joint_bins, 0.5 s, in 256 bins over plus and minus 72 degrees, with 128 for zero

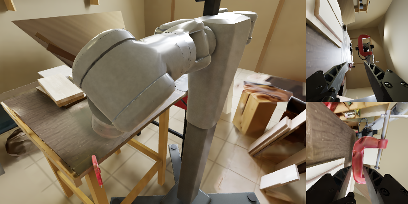R joints -2 -37 -12 -102 -23 -46 -4, 360 37 176, -13 94 -33, -10 32 94, 24. L joints 25 19 28 -126 -121 17 -52, 242 173 142, 51 -86 -1, -9 -7 99, 42. Camera -249 600 475, 56 -61 -55, -74 -68 0

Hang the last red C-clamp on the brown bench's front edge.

128 128 128 128 128 128 128 0 124 94 129 145 118 130 114 133
